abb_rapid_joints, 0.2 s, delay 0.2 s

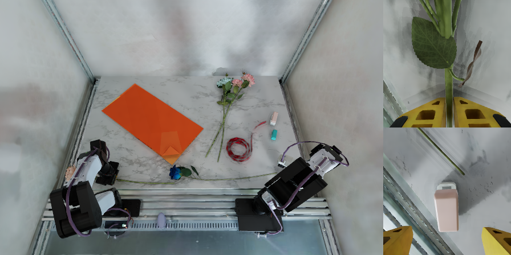R joints -56 76 46 -64 -7 -114, 116 -450 73, 6 12 -99, 83 -55 -2, 62. L joints 18 65 25 -51 0 -62, 129 340 15, 0 0 -100, 98 -20 0, 5. Camera -162 -8 967, 51 -1 -86, -1 -100 1
T_ROB_R: MoveAbsJ [-55.8,76.1,46.1,-63.8,-7.0,-114.3], vmax, fine, tool0;
T_ROB_R: g_MoveTo 61.7;
T_ROB_L: MoveAbsJ [18.1,64.9,25.1,-50.6,-0.5,-62.3], vmax, fine, tool0;
T_ROB_L: g_MoveTo 4.9;

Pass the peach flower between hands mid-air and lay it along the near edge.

T_ROB_R: MoveAbsJ [-55.8,76.1,46.1,-63.8,-7.1,-114.3], vmax, fine, tool0;
T_ROB_R: g_MoveTo 62.0;
T_ROB_L: MoveAbsJ [18.4,64.6,25.0,-50.8,-0.1,-62.0], vmax, fine, tool0;
T_ROB_L: g_MoveTo 24.0;
